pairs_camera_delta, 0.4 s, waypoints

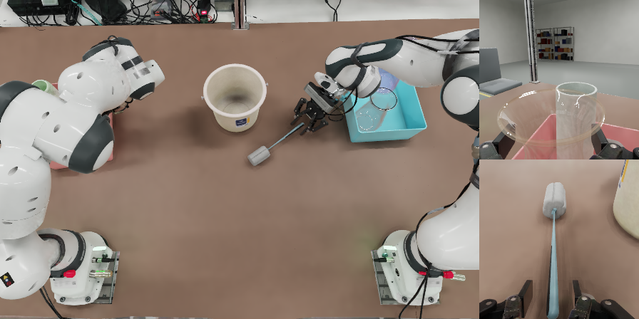R 224 -121 1144, -58 64 50, -58 -76 31, 48. L -567 -118 993, -85 52 -2, -50 -81 32, 86. Camera 1057, -2 -35 -94

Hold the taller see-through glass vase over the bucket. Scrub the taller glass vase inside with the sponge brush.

R: position x=+0 y=+0 z=+2 rotation rx=+0.1 ry=+0.0 rz=+0.3 grip=-1 | L: position x=-1 y=-1 z=+3 rotation rx=-0.2 ry=-0.5 rz=+0.2 grip=-1
